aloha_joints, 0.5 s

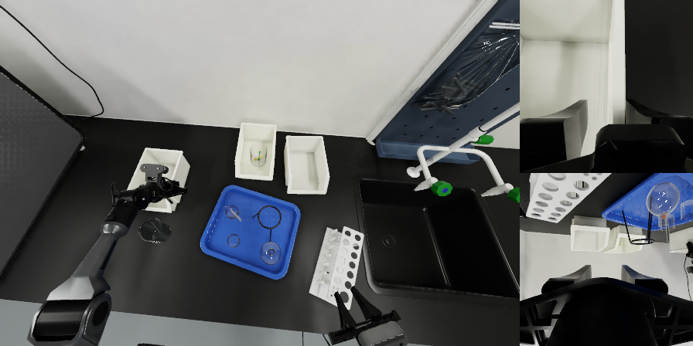R joints 14 40 -28 16 20 -16, 237 -230 219, 86 29 -42, -32 95 0, 39. L joints 6 123 -96 -6 35 8, 548 349 92, 63 -3 -78, 0 -100 4, 33. Camera 280 -5 776, 45 2 -89, 7 -100 1
[0.105, 2.155, -1.682, -0.111, 0.617, 0.138, 0.39, 0.240, 0.706, -0.480, 0.280, 0.356, -0.287, 0.46]

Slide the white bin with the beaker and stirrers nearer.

[0.104, 2.132, -1.695, -0.109, 0.605, 0.174, 0.40, 0.240, 0.706, -0.480, 0.280, 0.356, -0.287, 0.46]
